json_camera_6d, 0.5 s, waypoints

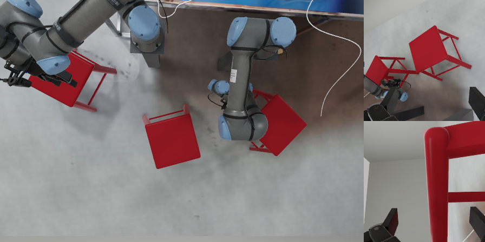R 448 -66 1606, 83 54 11, -5 -13 99, 88. L -416 -132 907, 42 39 82, -86 -11 50, 87. Camera 1218, 7 9 -99
{"right": {"position": [0.448, -0.066, 1.606], "rotation": [-0.554, 0.828, 0.082, -0.050, -0.132, 0.990], "gripper": 0.088}, "left": {"position": [-0.416, -0.132, 0.907], "rotation": [-0.284, 0.913, -0.294, -0.861, -0.108, 0.497], "gripper": 0.087}}

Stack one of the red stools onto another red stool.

{"right": {"position": [0.452, -0.077, 1.614], "rotation": [-0.522, 0.852, 0.040, -0.074, -0.092, 0.993], "gripper": 0.088}, "left": {"position": [-0.415, -0.131, 0.907], "rotation": [-0.281, 0.915, -0.291, -0.861, -0.105, 0.498], "gripper": 0.087}}
